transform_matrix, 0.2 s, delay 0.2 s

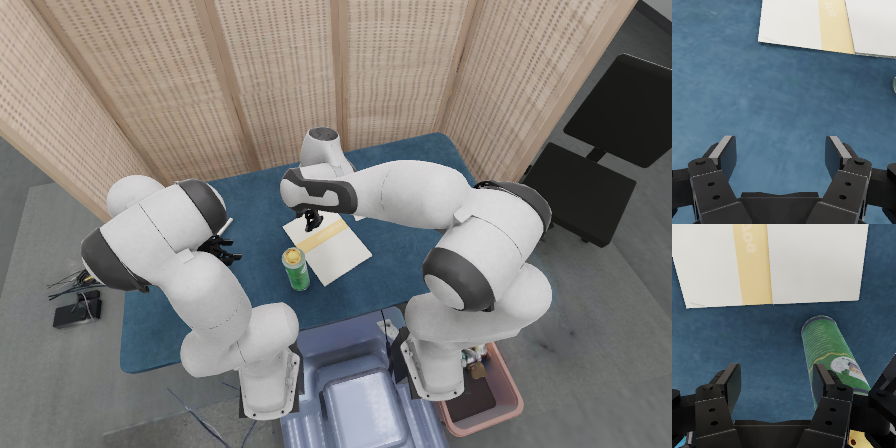R 358 104 241, -12 23 -97, -90 -44 0, 51. L 361 361 90, 29 -64 -71, -85 -51 10, 62. Camera -186 43 1126, 51 -3 -86, -9 -100 -2
right matrix: 0.427 -0.897 -0.116 0.358 -0.865 -0.443 0.235 0.104 -0.262 0.000 -0.965 0.241; gripper: 0.051
left matrix: 0.428 -0.855 0.294 0.361 -0.579 -0.509 -0.637 0.361 0.694 0.102 -0.713 0.090; gripper: 0.062

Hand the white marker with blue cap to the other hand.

right matrix: 0.372 -0.923 -0.097 0.385 -0.892 -0.384 0.239 0.113 -0.258 -0.003 -0.966 0.214; gripper: 0.049
left matrix: 0.593 -0.730 0.339 0.400 -0.573 -0.679 -0.459 0.409 0.565 0.078 -0.821 0.086; gripper: 0.050
